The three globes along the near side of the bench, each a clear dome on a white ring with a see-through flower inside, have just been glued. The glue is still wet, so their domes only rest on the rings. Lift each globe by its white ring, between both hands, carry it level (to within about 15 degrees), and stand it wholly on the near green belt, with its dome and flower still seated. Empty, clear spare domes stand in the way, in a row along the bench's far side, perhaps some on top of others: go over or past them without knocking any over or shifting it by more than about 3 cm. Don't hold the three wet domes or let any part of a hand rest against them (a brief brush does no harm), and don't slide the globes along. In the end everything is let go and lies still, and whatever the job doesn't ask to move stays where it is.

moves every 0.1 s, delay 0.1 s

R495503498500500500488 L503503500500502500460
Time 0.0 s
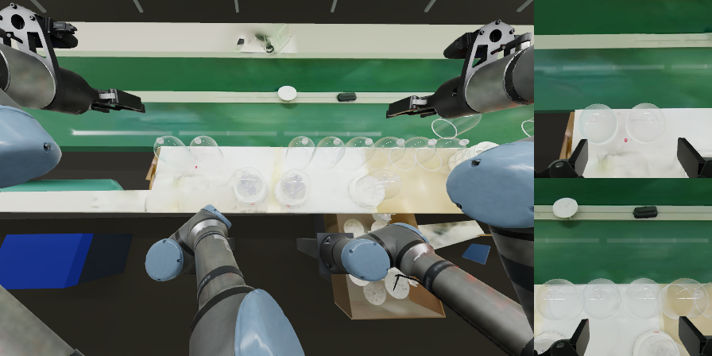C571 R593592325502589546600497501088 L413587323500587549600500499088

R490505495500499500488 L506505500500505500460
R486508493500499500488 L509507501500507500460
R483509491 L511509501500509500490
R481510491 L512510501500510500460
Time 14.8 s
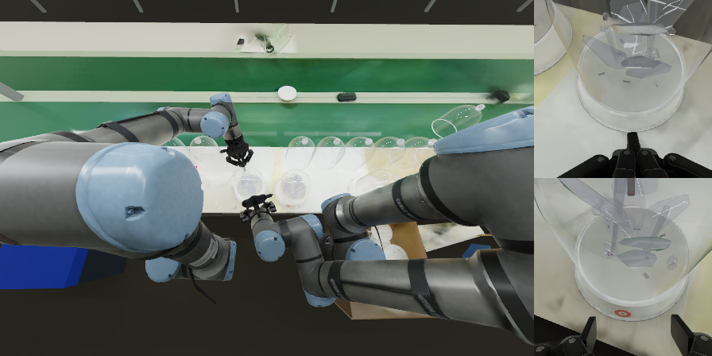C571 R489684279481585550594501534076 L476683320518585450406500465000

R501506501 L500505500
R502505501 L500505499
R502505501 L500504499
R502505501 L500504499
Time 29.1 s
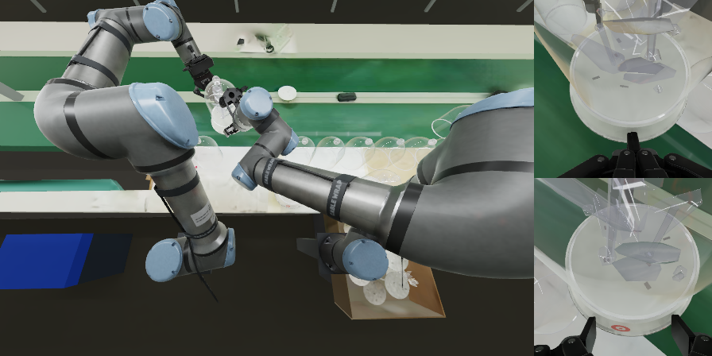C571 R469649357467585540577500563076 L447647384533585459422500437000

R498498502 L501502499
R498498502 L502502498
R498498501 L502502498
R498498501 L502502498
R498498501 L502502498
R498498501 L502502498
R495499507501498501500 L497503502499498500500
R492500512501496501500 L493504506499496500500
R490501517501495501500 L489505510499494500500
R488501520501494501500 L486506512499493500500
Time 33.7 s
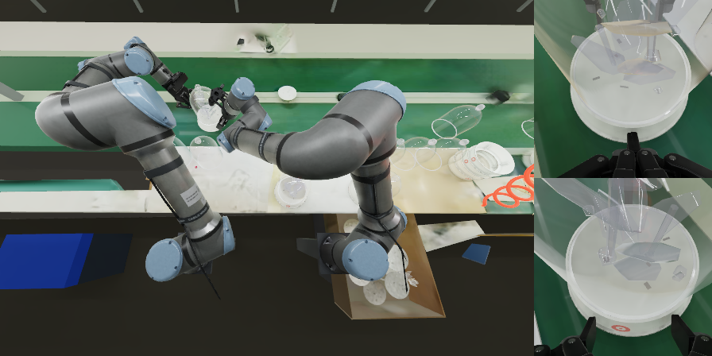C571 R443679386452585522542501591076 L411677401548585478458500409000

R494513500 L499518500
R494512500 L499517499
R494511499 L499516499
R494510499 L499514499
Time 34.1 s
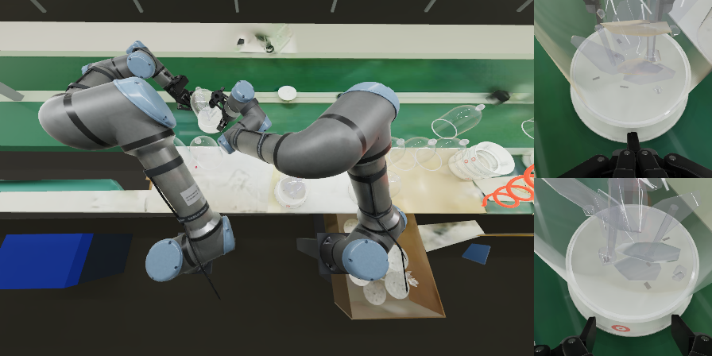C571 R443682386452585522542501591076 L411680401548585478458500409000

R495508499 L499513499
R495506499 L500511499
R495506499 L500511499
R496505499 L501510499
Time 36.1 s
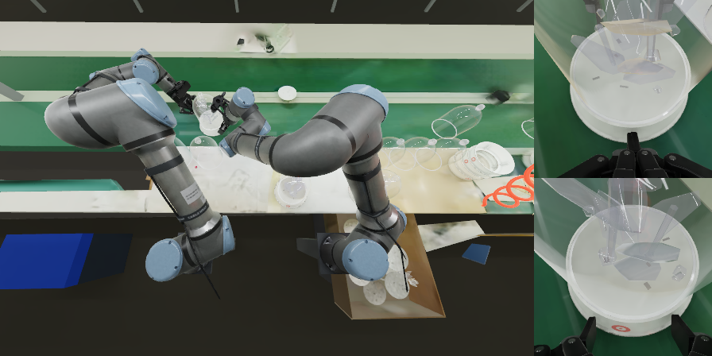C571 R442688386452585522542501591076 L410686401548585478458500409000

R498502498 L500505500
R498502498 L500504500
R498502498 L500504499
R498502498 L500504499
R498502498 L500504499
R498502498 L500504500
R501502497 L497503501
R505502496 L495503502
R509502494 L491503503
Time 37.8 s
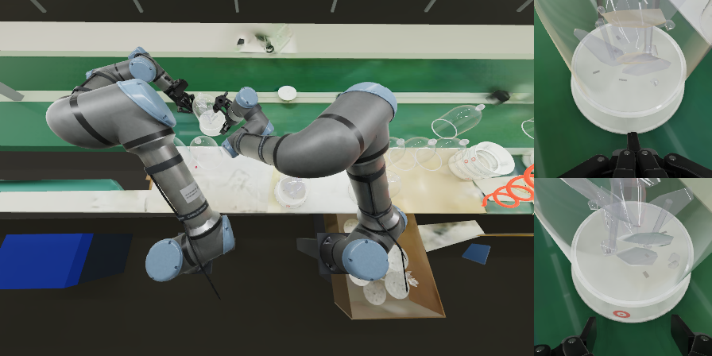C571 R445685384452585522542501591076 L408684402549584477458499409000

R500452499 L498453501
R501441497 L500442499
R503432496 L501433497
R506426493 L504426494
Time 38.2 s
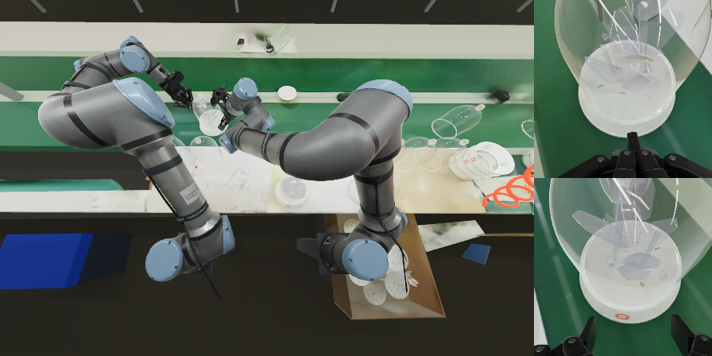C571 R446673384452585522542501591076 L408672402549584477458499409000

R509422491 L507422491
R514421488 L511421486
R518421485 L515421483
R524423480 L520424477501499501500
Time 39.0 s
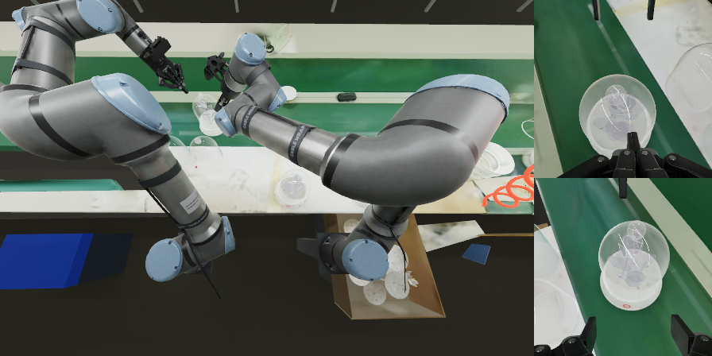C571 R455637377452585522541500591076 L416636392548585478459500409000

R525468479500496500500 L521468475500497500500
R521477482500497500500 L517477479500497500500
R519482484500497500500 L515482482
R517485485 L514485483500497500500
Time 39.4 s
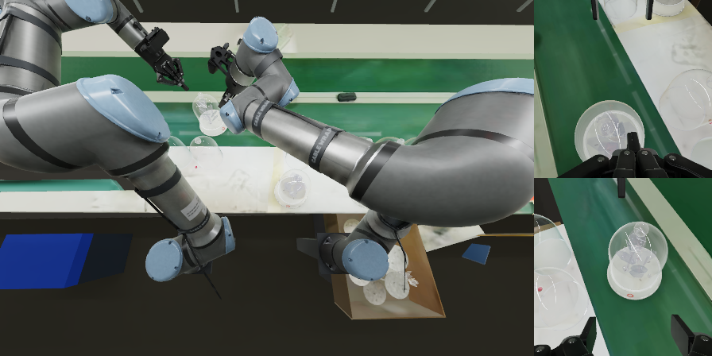C571 R461630372451585520539500592076 L421629386549585479461499408000

R517487485500497500500 L514487484
R516488485 L514488484500497500500
R516489485500497500500 L514489484500497500500
R517490485500497500500 L514490484500497500500
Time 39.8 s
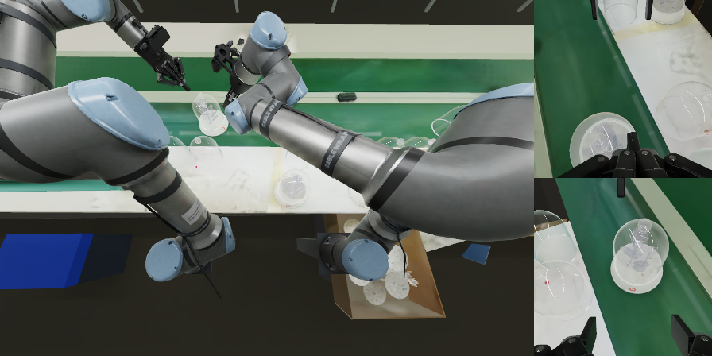C571 R465627369451585519537500593076 L424626382550585480464499407000

R517491485500497500500 L514491484501497500500
R517492485500496500500 L514492484501497500500
R517492485500496500500 L514492484501497500500
R517493485500496500500 L514493483500497500500
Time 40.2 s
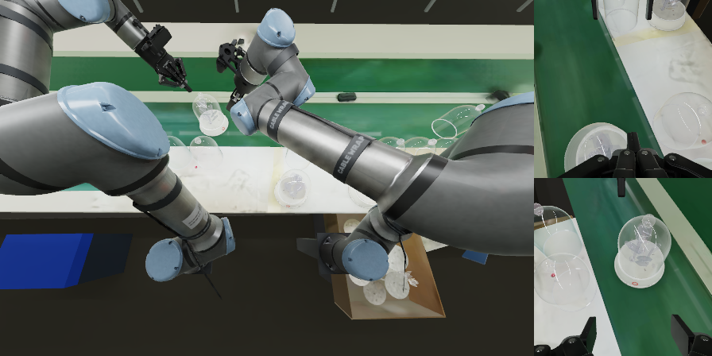C571 R469625366450585518534500594076 L428623378550584481466500406000

R518494485500497500500 L514494483500496500500
R518494484500497500500 L515494483500496501500
R518495484500497500500 L515495483500496501500
R518495484500496500500 L515495483500496501500
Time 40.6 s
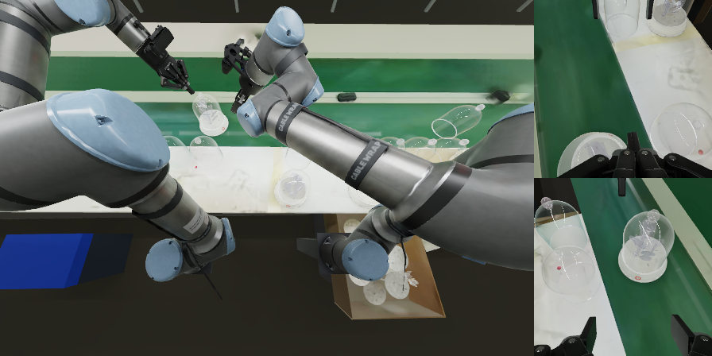C571 R473623362450585517532500595076 L432622374551585483469499405000

R518496484499496500500 L515496483501497500500
R518497484499496500500 L515497483501497500500
R518497484499496500500 L515497483501497500500
R518498484500496500500 L515497482500496500500
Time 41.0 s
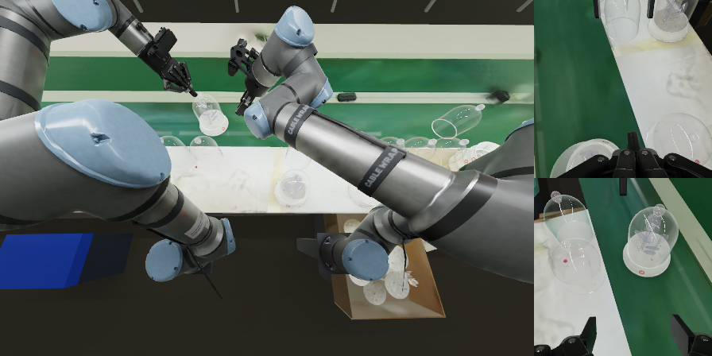C571 R478622359449585515528500596076 L436621370551585484471500404000

R518498485500496500500 L515498482500496500500
R518498484500496500500 L515498482500496500500
R518499484500496500500 L515499483500496500500
R519500484500497500500 L515499483500496500500
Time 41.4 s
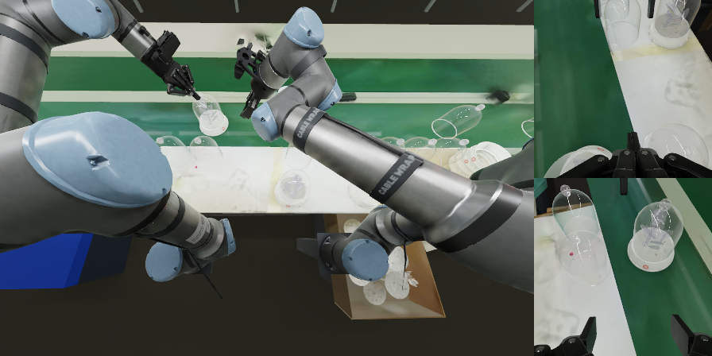C571 R482621355449585513525500597076 L440620365551585486475499403000

R519500484500497500500 L515500483500496500500
R519500484500497500500 L515500483501497500500
R518501484500496500500 L515501482501497500500
R518501484500496500500 L515501482501497500500
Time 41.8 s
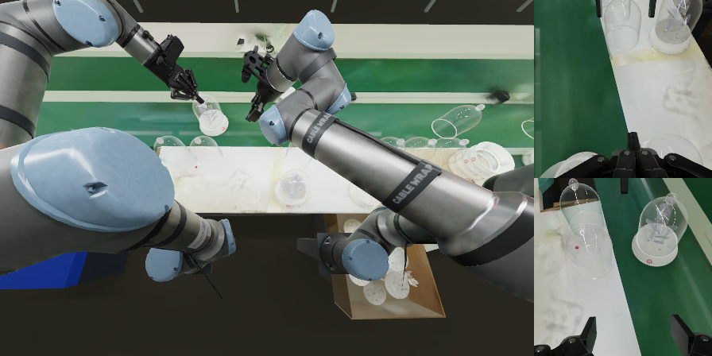C571 R487621352449585512523500597076 L443620361552585488478499403000

R518501484500496500500 L515501482500496500500
R518502484500496500500 L516501482500496501500
R518502484500496500500 L515501483500496501500
R518502484500496500500 L515502483500496501500
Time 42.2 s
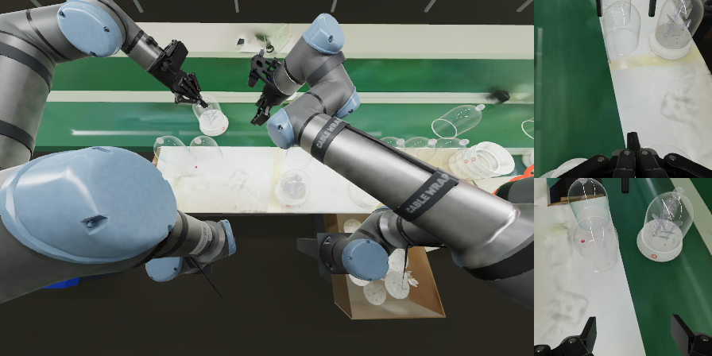C571 R491622348448585511520500598076 L447620356552585489481499402000

R519503484499496500500 L515502483500496500500
R519503484499496501500 L515503483500497500500
R519503484499496501500 L516503483500497500500
R518503484500497500500 L515503483501497500500
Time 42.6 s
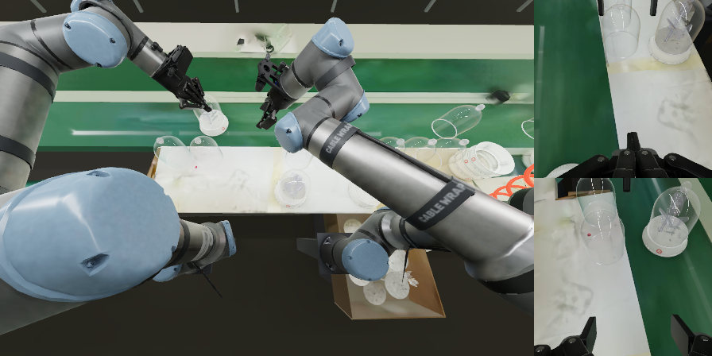C571 R496622345448585509516500599076 L451621352552585490483499401000

R518503484500497500500 L515504483501496500500
R518504484500497500500 L515504483501496500500
R518504484500496500500 L515504483500496500500
R518505484500496500500 L515504482500496500500
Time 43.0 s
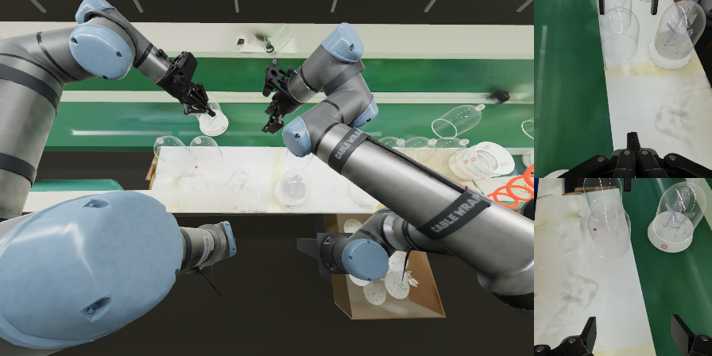C571 R500623341448585507514500599076 L455622347553585492487500401000

R518505485500496500500 L515504483500497500500
R518505485500496500500 L515504483500497500500
R518505485500497500500 L515505483500497500500
R518505485500497500500 L515505483500497500500
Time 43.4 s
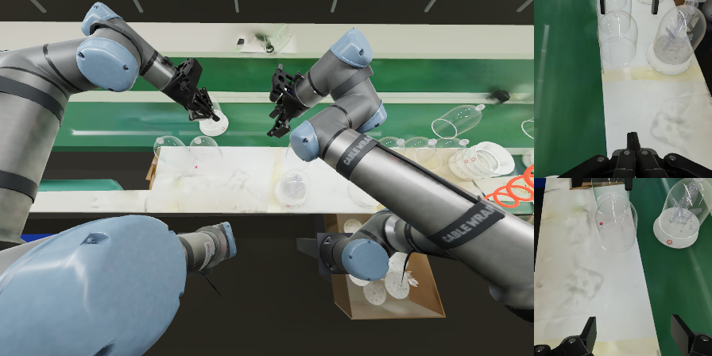C571 R504624338447585506511500599076 L459622343553585494489499401000

R518505484500497500500 L515505483500497500500
R518505484500497500500 L515505483501496500500
R518506484500496500500 L515505483501496500500
R518506484499496500500 L515505483501496501500
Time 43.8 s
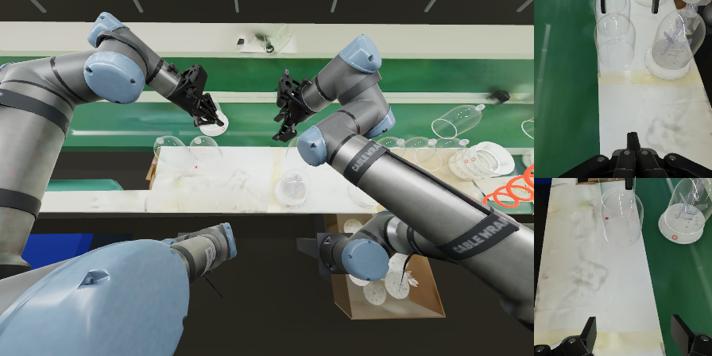C571 R509625334447585505508500600076 L463624339553585495492499400000

R518506484499496500500 L515506483500497501500
R518506485499497500500 L515506483500497501500
R518506485500497500500 L515506483
R518507485 L515506483500497500500
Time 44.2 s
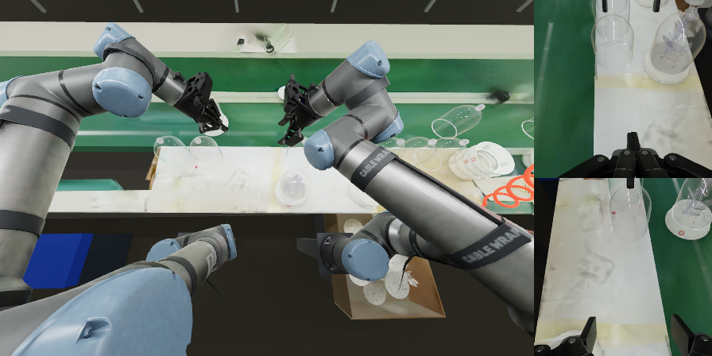C571 R513626331447585503505500600076 L467625334553585497495499400000

R518507485500497500500 L515506483500497500500
R518507484500497500500 L515506483500497500500
R517507484500497500500 L515507483500497500500
R517507484500497500500 L515507484501497500500
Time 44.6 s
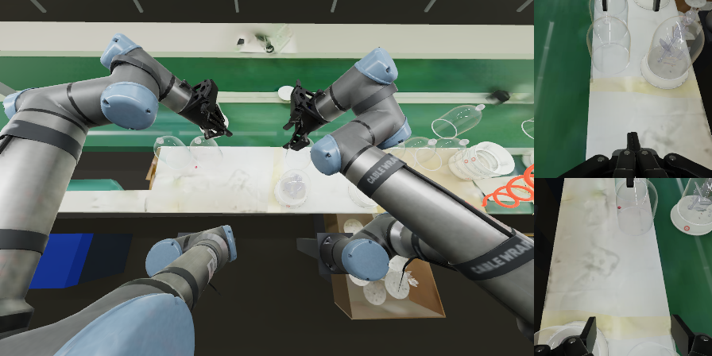C571 R518628328447585502503500600076 L470626330553585498497499400000

R517507485500497500500 L515507484501497500500
R517507485500497501500 L515507484501497500500
R518508485500497501500 L515507483
R518508485500497500500 L515507483500497500500
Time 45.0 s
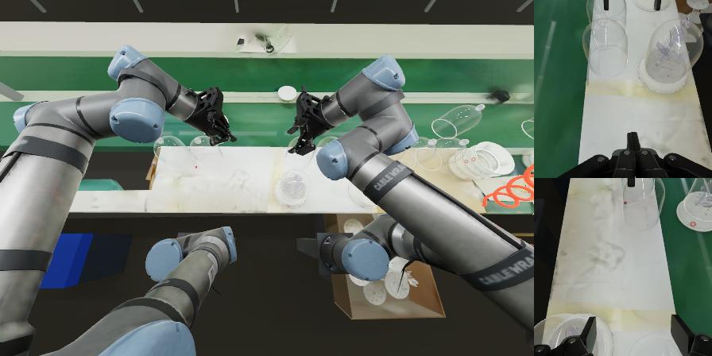C571 R522630324447585501501500600076 L474628326553585499500500400000

R518508485499497500500 L514507483
R517508485 L514507483500497500500
R517508485499497500500 L514507483
R517508485 L515507484500497500500
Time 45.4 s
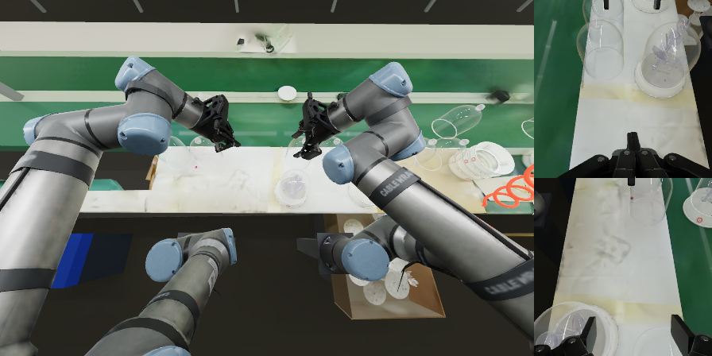C571 R526631321447585499498500600076 L478630321553585500502499400000

R517508485500497500500 L515507484
R517508485 L515507484
R518508485 L515508484500498500500
R518508485500498500500 L515508483
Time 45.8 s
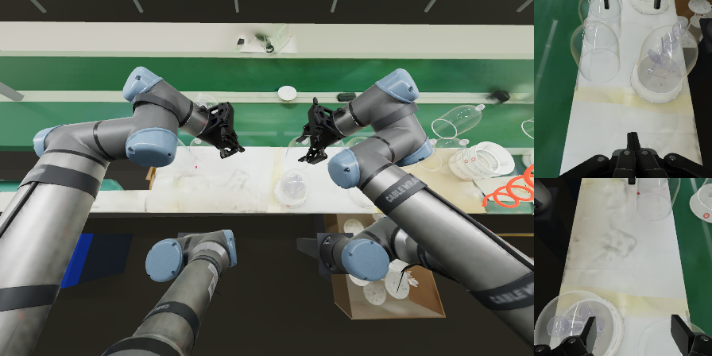C571 R530633317447585498496500600076 L481631317553585501504499400000

R518508484 L515508483501497500500
R518508484500498500500 L515508483
R517508485 L514508484
R517509485500498500500 L514508484
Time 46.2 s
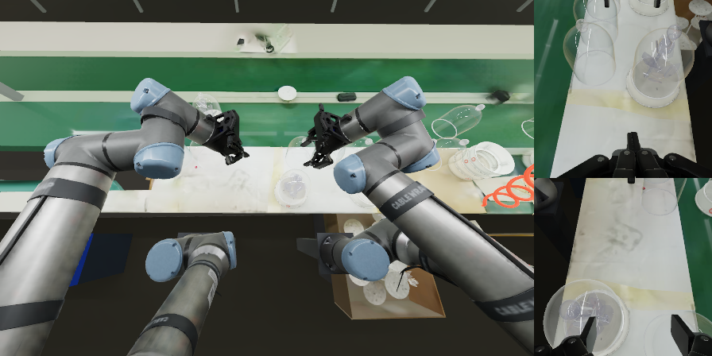C571 R535635314447585497495500600076 L485633313553585503506500400000

R517509485 L514508484500498500500
R517509485500498500500 L515508484
R517509485 L515508483
R517509485500498500500 L515508484
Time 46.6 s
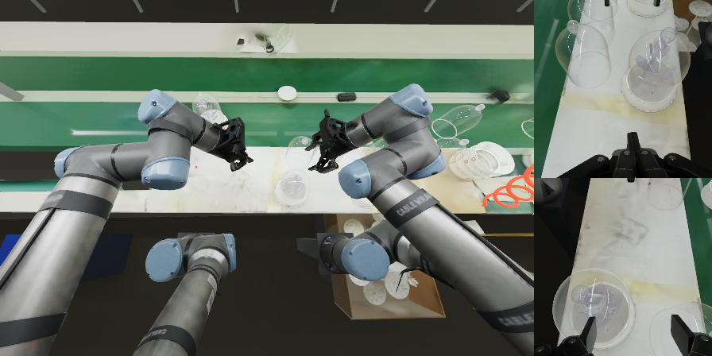C571 R539637311447585497494500600076 L489635309553585503507500400000

R517509485 L515508484500498500500
R517509485 L515508484
R517509485499498501500 L515508484
R517508485 L514508484
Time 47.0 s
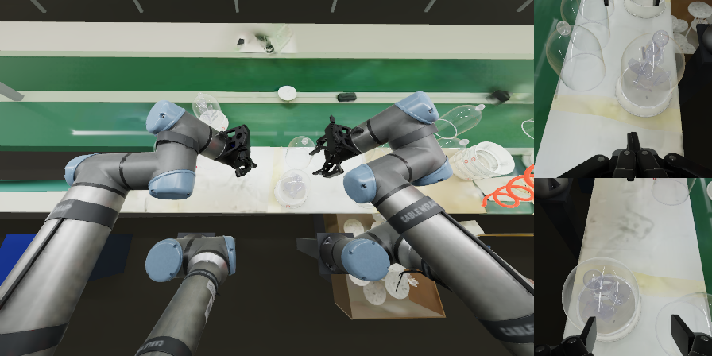C571 R543639307448585496492500600076 L493637304553585504508499400000

R516508486 L514507484
R513507489 L511506488
R512506490 L510506489
R511506490 L509505490
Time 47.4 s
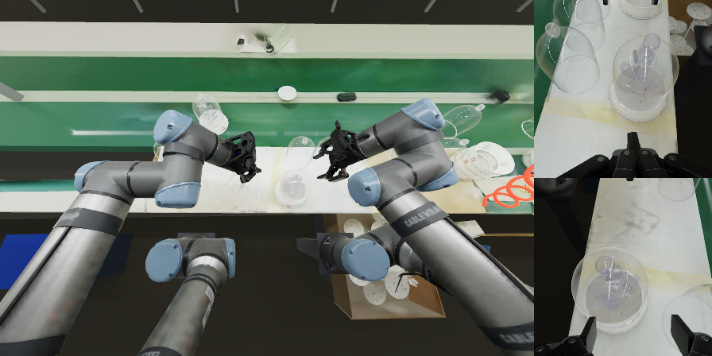C571 R547641304447585495491500600076 L496639301553585504509499400000

R510506490 L508505490
R510505491 L508505491
R509505491 L508505491
R508505492 L507504492
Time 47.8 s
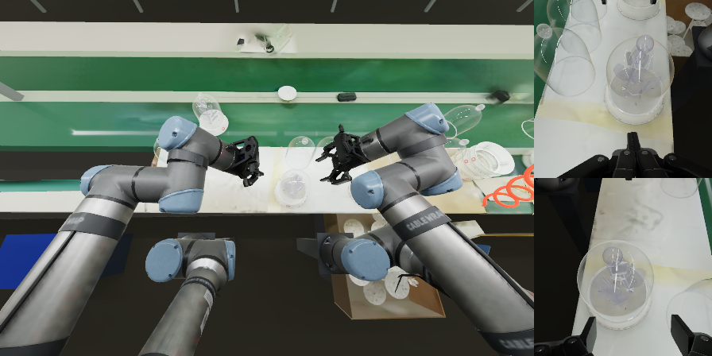C571 R549642302447585495491500600076 L498640298553585504509499400000

R508504493 L506504493
R507504493 L506503494
R506504494 L505503495
R506503494 L505503495
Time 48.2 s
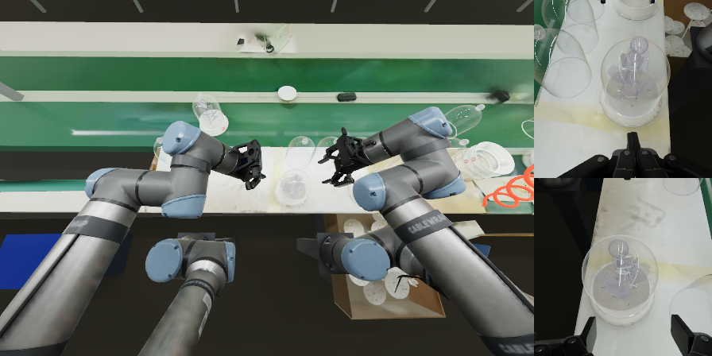C571 R551643301447585495491500600076 L500641296553585504509499400000

R505503495 L504503496
R504503496 L503502497
R504503496 L503502497
R503503496 L503502498
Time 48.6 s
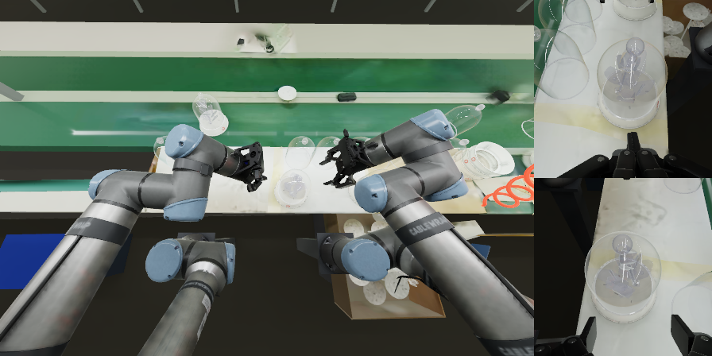C571 R552643300447585495491500600076 L501642295553585504509499400000

R503502496 L502502498
R503502496 L502502498
R503502497 L502501498
R503502497 L502501498
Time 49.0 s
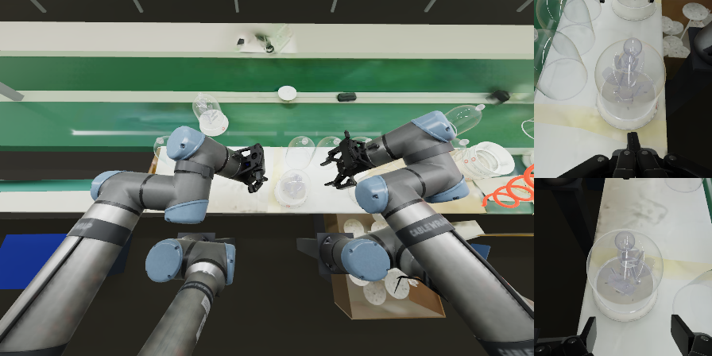C571 R553644299447585495491500600076 L501642294553585504509499400000

R502502497 L502501498
R502502497 L502501498
R502502497 L502502498
R503502497 L502502498
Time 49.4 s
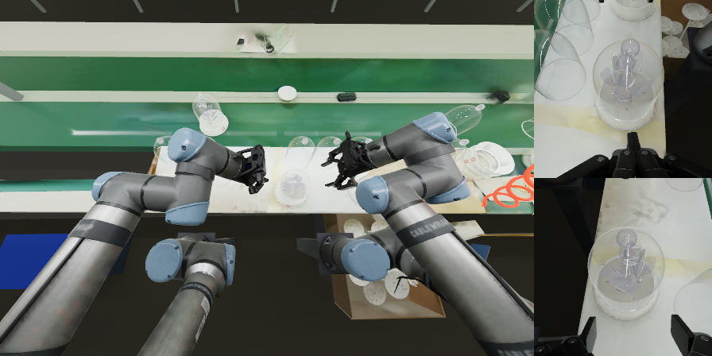C571 R554644299447585495491500600076 L502642293553585504509499400000

R503502496 L502502499
R503502496 L502501499
R502502497 L502501499
R501501498
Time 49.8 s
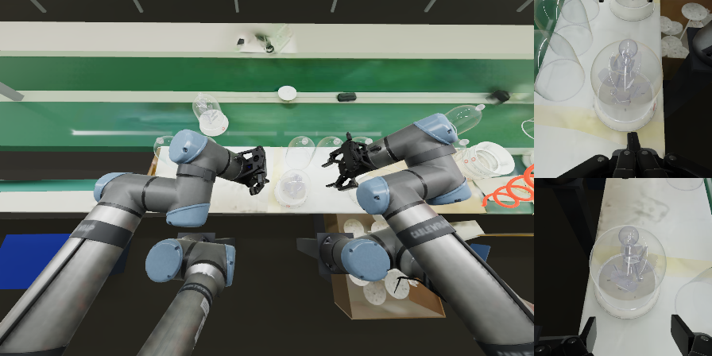C571 R555644298447585495491500600076 L503643293553585504509499400000

hold
hold
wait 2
R499507499 L500506502
R499513499 L500512502
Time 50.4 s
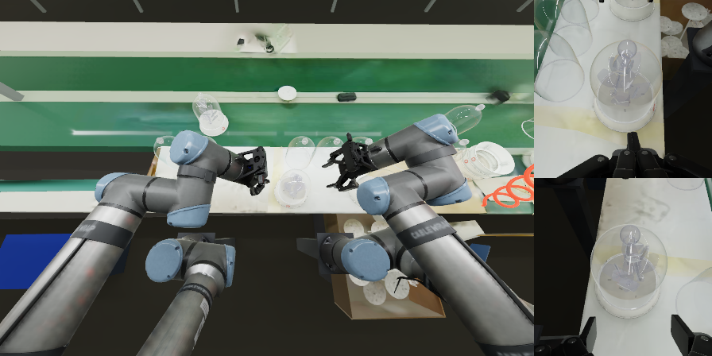C571 R555645298447585495491501600076 L503643293553585504509500400000

R499518500 L500518502
R498521500 L501521502
R498523500 L502523502
R498524500 L503524502
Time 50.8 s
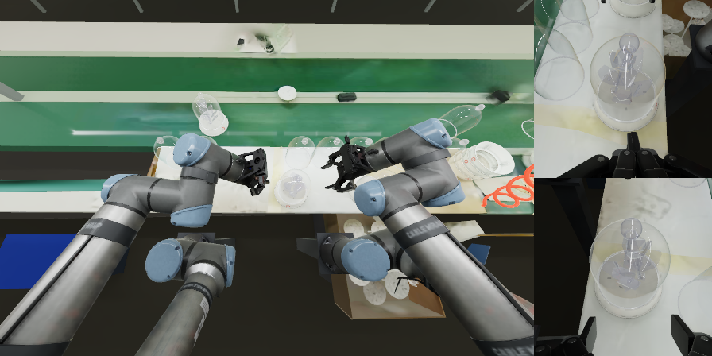C571 R555649298447585495491500600076 L503647293553585504509500400000

R497524501 L503524501
R497524501 L503525501
R497524501 L503524501
R497525500 L504525501
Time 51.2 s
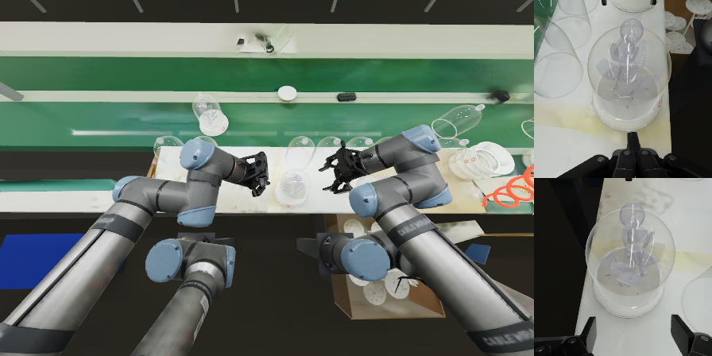C571 R554654298447585495491500600076 L504653294553585504509500400000

R497525500 L504525501
R497525500 L504524501
R497525500 L504524501
R496524500 L504524500
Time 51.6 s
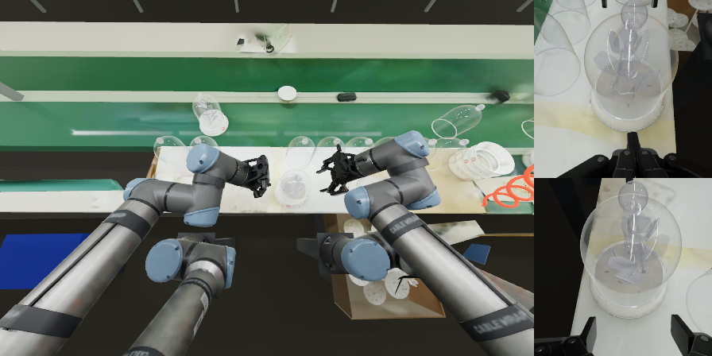C571 R553660298447584495491500600076 L505659294553585504509500400000

R496524500 L504524500
R496524500 L504525500
R497525500 L504525500
R497525500 L504525500
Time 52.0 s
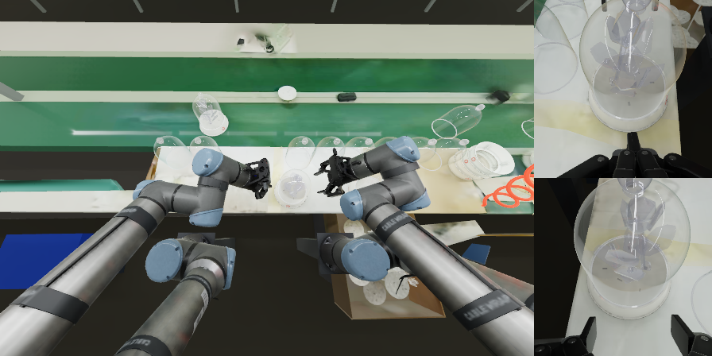C571 R552666298447584495491500600076 L506664294553585504509500400000

R497525500 L504525500
R497525500 L504525500
R497524500 L503524500
R497518500 L502518500
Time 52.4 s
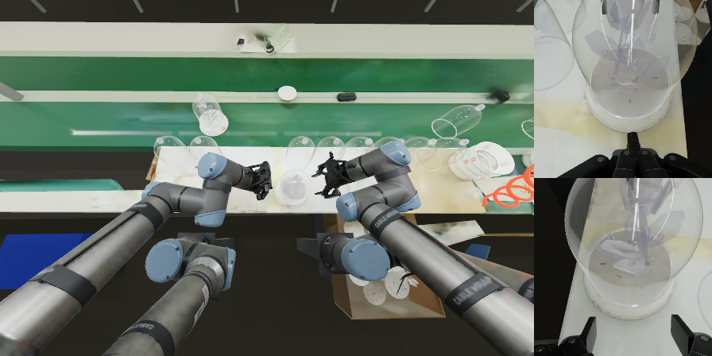C571 R552672298447584495491500600076 L507670294553585504509500400000

R498518500 L502518500
R498517500 L502517500
R498517500 L502517500
R498517500 L502517500
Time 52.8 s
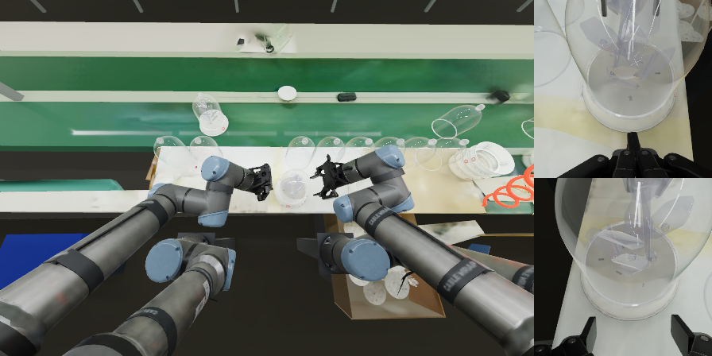C571 R551676297447584495491501600076 L507675294553585504509500400000

R498513500 L502513500
R498512500 L502512500
R498512501 L502512500
R499512501 L501512500
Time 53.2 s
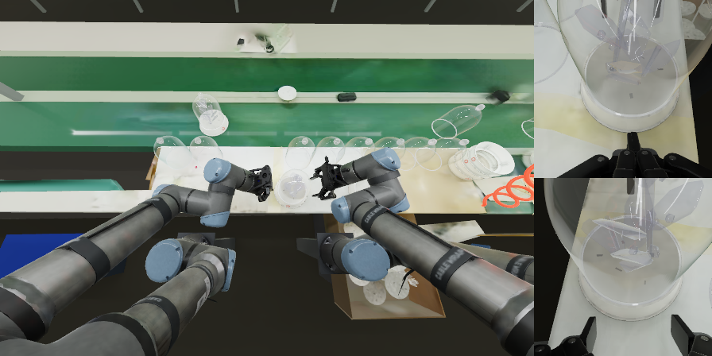C571 R551680297447584495491501600076 L508678294553585504509500400000

R499512501 L501512500
R499511500 L501511500
R499510500 L501510500
R499509500 L501509500
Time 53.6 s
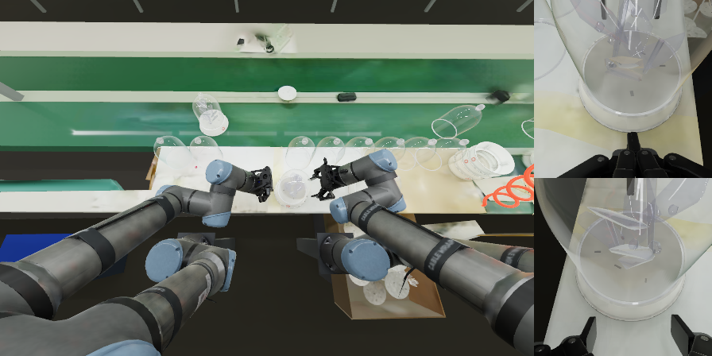C571 R551682297447584495491501600076 L508681294553585504509500400000

R499507500 L501507500
R499507500 L501506500
R499506500 L501506500
R499506501 L500506500
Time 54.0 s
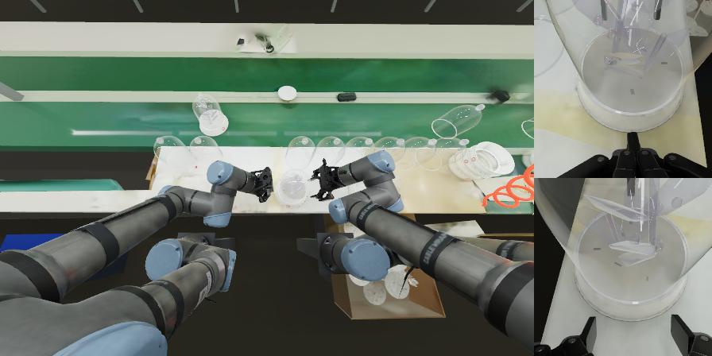C571 R550684297447584495491501600076 L508682294553585504509500400000

R499506501 L500506500
R499505501 L500505500
R499505500 L500505500
R499505500 L500505500
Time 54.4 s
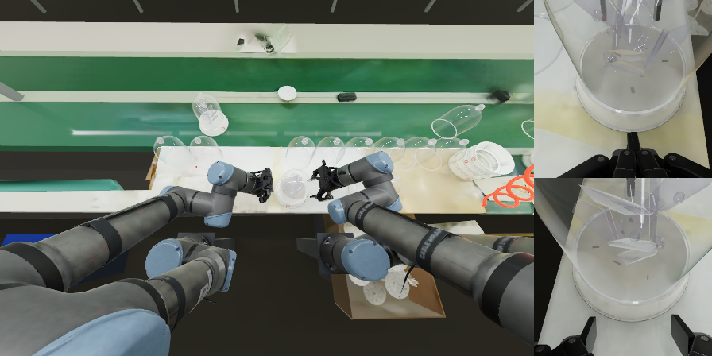C571 R550685297447584495491501600076 L508683294553585504509500400000

R500505500 L500505500
R500505500 L501505500
R500505501 L501504500
R499505501 L501504500
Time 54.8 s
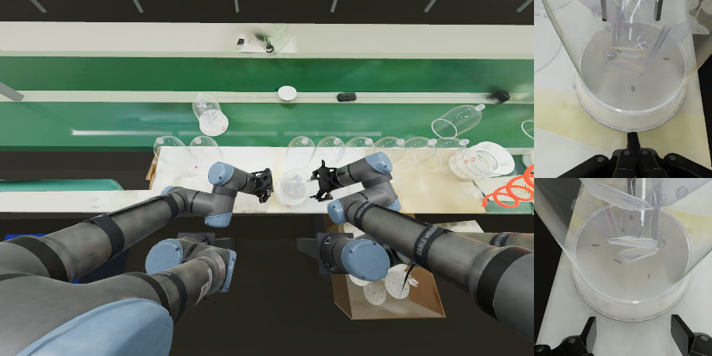C571 R550686297447584495491501600076 L508685294553585504509500400000

R499504501 L500504500
R499504501 L500504500
R499504500 L500505500
R500504500 L500504500
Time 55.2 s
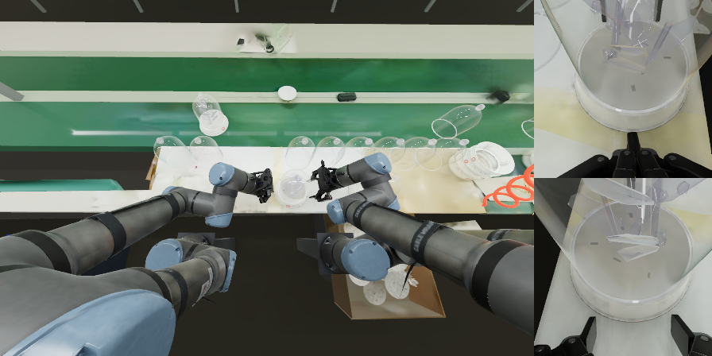C571 R550687297447584495491501600076 L508685294553585504509500400000

R500503500 L500503500
R500502500 L500502500
hold
hold
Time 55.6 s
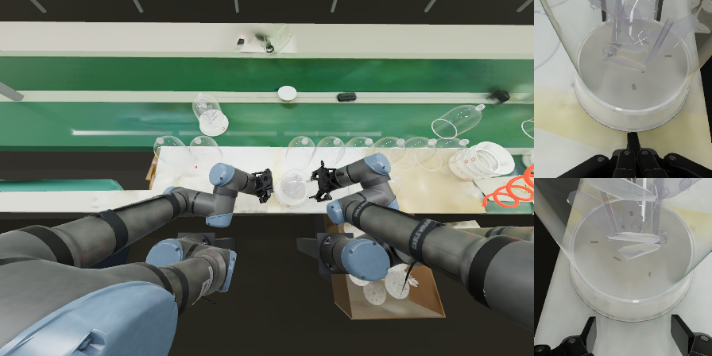C571 R550688297447584495491501600076 L508686294553585504509500400000

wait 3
R498501500 L501500499
R497501500 L502501499
R496501500 L502502499
R496502500 L503502499
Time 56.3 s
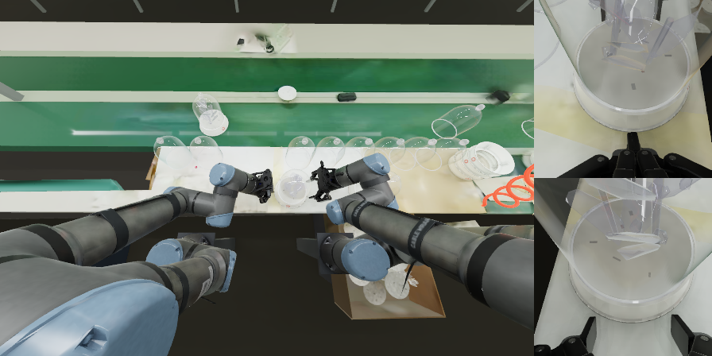C571 R550688297447585495491501600076 L509686294553585504509500400000

R496502500 L503502499
R496502500 L502502499
R496501500 L502501499
R496501500 L503501499
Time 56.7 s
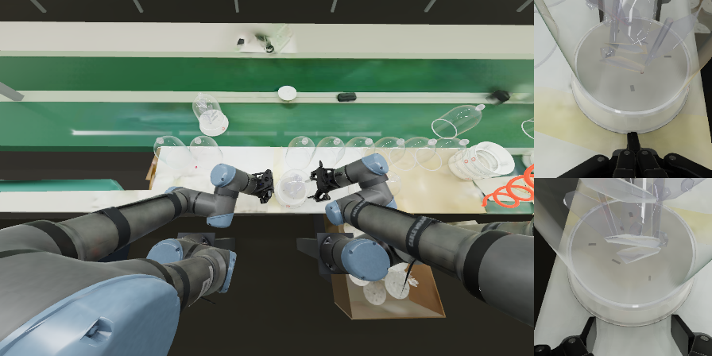C571 R549689297447585495491501600076 L509687294553585504509500400000

R496500500 L503501500
R497500500 L503500500
R497499499 L503500501
R497499499 L504499501
